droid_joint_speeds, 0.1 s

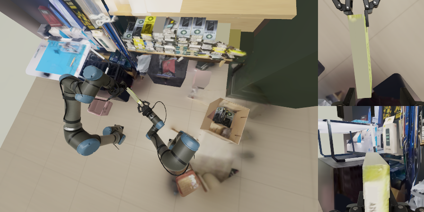R joints -24 -93 -137 49 80 0, 385 34 387, 57 82 0, 82 -57 0, 32. L joints -106 -93 -58 -116 93 -248, 420 140 524, 4 3 -100, -78 62 -1, 63. Camera 244 -306 1184, 17 17 -97, 23 -97 -13

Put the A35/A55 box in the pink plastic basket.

[0.00, 0.00, 0.00, 0.00, 0.00, 0.00, 1.00, -0.06, 0.02, -0.41, 0.34, -0.07, -0.13, 0.27]
